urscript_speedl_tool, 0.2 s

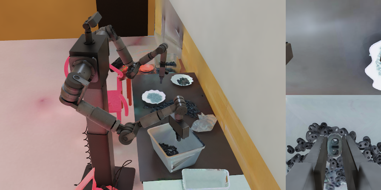R 218 1177 1247, 7 100 6, 46 2 -89, 12. L 153 1194 1975, -5 100 1, -10 0 -99, 80. Camera 1294, 0 56 83, 100 0 0

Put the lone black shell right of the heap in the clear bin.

speedl(in_tool([-0.098, 0.103, 0.275, -0.15, -0.27, 0.20]), a=5) # right
rq_move(255) # right
speedl(in_tool([0.000, 0.000, 0.000, 0.00, 0.00, 0.00]), a=5) # left
rq_move(0) # left
